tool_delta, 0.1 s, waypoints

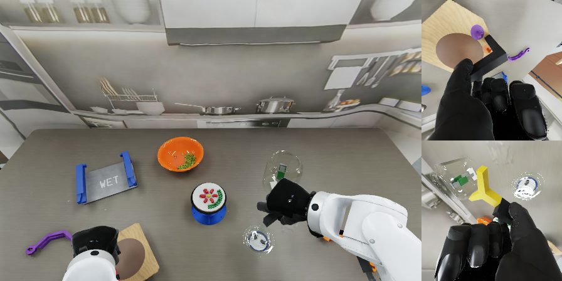R 161 541 281, -3 100 -1, 55 1 -84, 13, tips -15 -136 174, -16 -167 172, -13 -137 112, 1 -131 102, 13 -132 90. L -243 587 203, 14 98 10, -56 0 83, 19, tips 3 135 182, 1 169 179, 2 139 117, 13 138 106, 27 128 86. Camera 696, 0 70 71, 100 1 0

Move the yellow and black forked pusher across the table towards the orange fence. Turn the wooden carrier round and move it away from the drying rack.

R527516498502500513491t500500500i500500500r500500500 L504487503498500484482t500500500i500500500r500500500
